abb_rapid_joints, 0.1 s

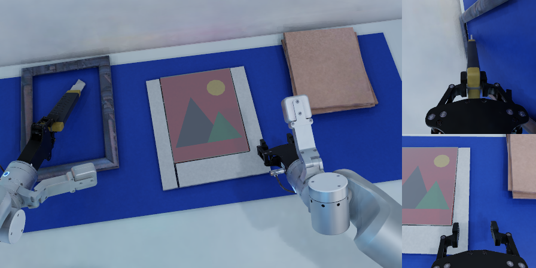R joints 32 32 -50 -101 74 36 -51, 541 -114 72, 76 11 -65, 15 -99 0, 49. L joints -67 57 103 -72 5 1 15, 624 334 67, 90 -26 -35, -33 10 -94, 19. Camera 88 77 1013, 46 -4 -89, -8 -100 0
T_ROB_R: MoveAbsJ [32.3,32.3,-49.6,-101.4,73.9,36.0,-51.1], vmax, fine, tool0;
T_ROB_R: g_MoveTo 48.7;
T_ROB_L: MoveAbsJ [-67.2,56.8,102.7,-72.2,4.6,0.8,15.1], vmax, fine, tool0;
T_ROB_L: g_MoveTo 18.8;

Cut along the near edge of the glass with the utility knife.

T_ROB_R: g_MoveTo 49.6;
T_ROB_L: MoveAbsJ [-67.0,56.0,102.9,-70.7,4.1,-0.1,14.1], vmax, fine, tool0;
T_ROB_L: g_MoveTo 0.0;
